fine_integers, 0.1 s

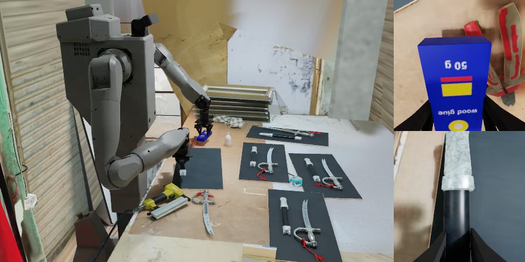R 270 61 76, -11 49 -87, 98 19 -1, 24. L 346 527 57, 0 6 -100, -95 31 2, 49. Camera 540 -1752 914, -10 93 -34, 99 11 0
27041,6060,7557,-17138,-20819,-4464,2397,34618,52714,5694,-18229,25092,806,4949

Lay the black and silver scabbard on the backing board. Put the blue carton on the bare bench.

27229,14815,5946,-17847,-20210,-4751,0,36529,58849,5596,-19179,24346,751,688
